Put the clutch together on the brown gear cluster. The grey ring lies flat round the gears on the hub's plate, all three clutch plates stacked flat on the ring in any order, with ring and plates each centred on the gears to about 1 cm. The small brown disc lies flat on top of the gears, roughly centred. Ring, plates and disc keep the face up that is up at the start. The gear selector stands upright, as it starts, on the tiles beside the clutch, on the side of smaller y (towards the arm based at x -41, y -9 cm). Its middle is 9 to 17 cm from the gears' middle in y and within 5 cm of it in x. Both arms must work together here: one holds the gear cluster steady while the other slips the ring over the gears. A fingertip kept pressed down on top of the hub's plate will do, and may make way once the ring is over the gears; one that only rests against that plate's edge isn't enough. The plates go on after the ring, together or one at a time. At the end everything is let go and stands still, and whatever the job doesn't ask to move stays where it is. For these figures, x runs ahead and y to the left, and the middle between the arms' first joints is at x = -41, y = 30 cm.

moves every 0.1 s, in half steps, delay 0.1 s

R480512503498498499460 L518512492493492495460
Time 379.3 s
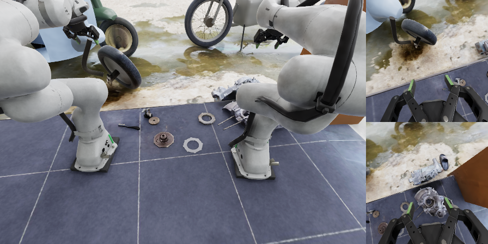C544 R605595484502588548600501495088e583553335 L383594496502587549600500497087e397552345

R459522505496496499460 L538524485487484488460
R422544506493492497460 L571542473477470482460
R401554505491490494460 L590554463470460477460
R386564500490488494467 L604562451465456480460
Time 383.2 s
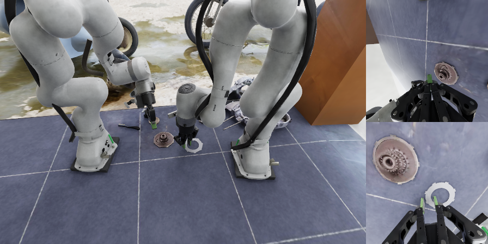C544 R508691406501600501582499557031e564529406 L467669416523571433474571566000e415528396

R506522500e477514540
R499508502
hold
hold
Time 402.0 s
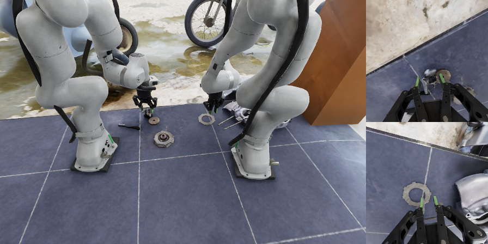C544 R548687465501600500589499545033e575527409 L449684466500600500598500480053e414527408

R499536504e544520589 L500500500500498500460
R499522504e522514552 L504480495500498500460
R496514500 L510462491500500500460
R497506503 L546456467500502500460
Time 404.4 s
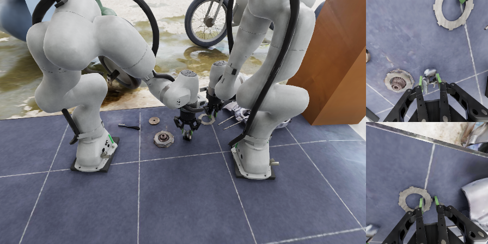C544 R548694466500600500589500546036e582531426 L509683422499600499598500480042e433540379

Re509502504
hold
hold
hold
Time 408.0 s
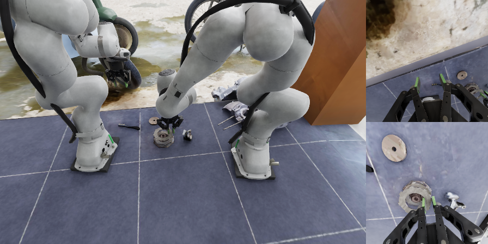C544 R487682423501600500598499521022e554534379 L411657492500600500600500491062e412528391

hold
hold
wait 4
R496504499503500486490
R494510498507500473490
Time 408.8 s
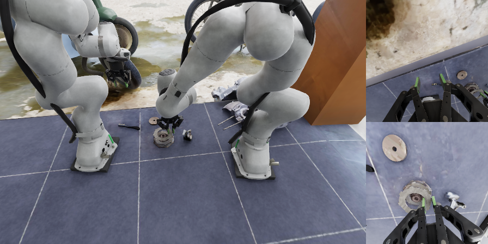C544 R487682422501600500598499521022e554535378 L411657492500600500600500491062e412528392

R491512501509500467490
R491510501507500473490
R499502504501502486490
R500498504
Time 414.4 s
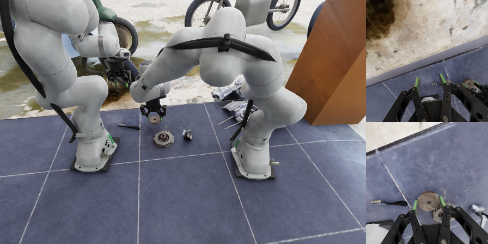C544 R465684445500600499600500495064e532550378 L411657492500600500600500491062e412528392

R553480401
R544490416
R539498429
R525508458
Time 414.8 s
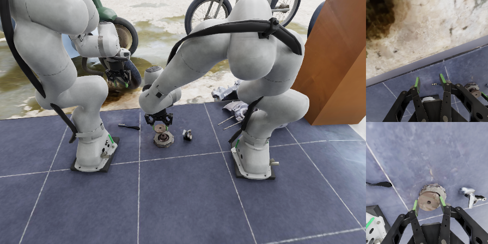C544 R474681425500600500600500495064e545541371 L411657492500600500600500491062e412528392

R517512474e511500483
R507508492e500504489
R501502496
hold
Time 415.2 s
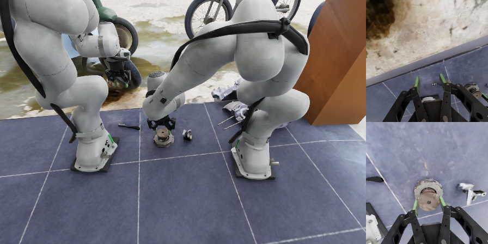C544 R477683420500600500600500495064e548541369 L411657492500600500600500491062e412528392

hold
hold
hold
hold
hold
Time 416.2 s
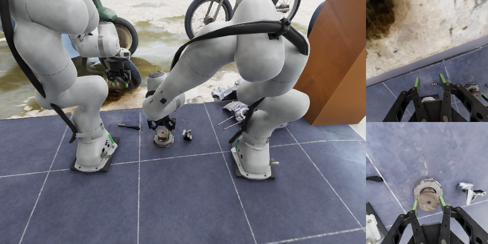C544 R477684420501600499600499495064e547541368 L411657492500600500600500491062e412528392

R499514504
R496506500
R497506501
R499506504
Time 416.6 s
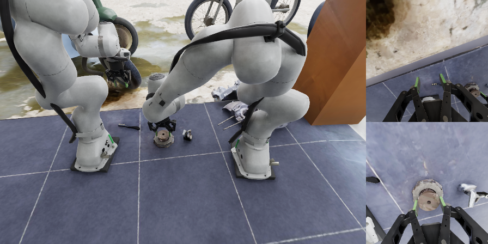C544 R477686420501600500600499495064e546542368 L411657492500600500600500491062e412528392

R497506501
R497506501
R497504503
R497502503
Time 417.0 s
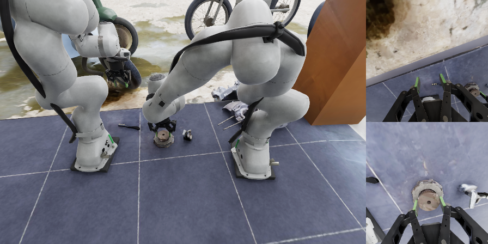C544 R477687420501600500600499495064e545542368 L411657492500600500600500491062e412528392

R497502503
hold
hold
hold
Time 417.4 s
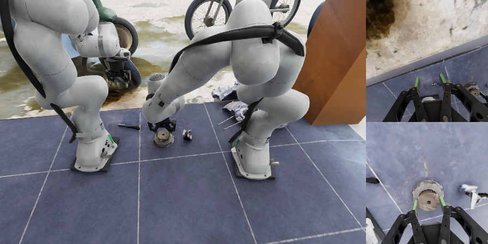C544 R477687420501600500600499495064e545543368 L411657492500600500600500491062e412528392

hold
R500500500500500500516
R500500500500500500516
R500476500500500500516
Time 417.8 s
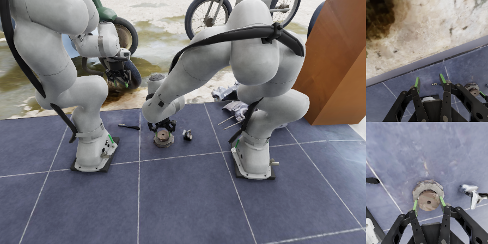C544 R477687420500600500600500495067e546542368 L411657492500600500600500491062e412528392

R500452500500500500509
R504426495
R509420495
R507438499
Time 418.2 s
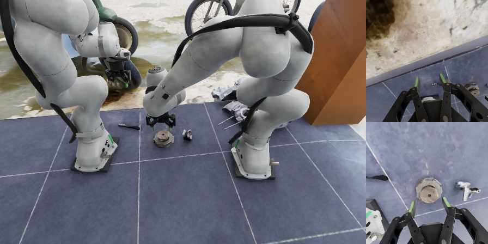C544 R476676420499600500600501496080e552538370 L411657492500600500600500491062e412528392

R507460499
R506484500
R505494498
R505502498
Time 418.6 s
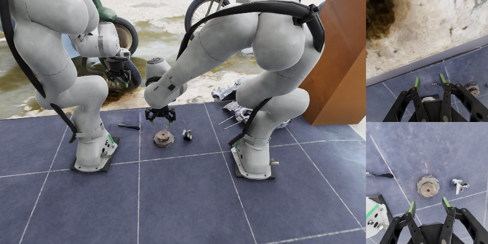C544 R476669420500600500600500495080e558535370 L411657492500600500600500491062e412528392

R504502500
hold
hold
hold
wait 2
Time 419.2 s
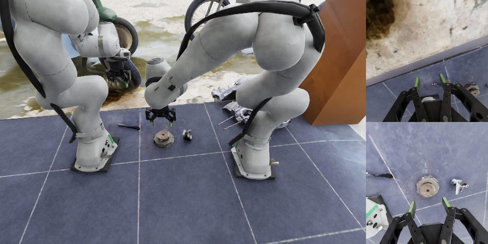C544 R477669420500600500600500495080e558535370 L411657492500600500600500491062e412528392

hold
hold
hold
hold
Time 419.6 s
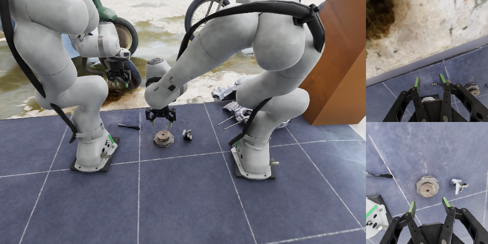C544 R477669420500600500600500495080e558535370 L411657492500600500600500491062e412528392

hold
hold
hold
hold
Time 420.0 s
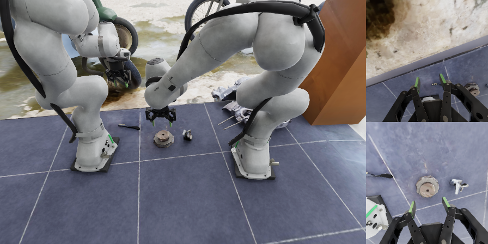C544 R477669420500600500600500495080e558535370 L411657492500600500600500491062e412528392

done
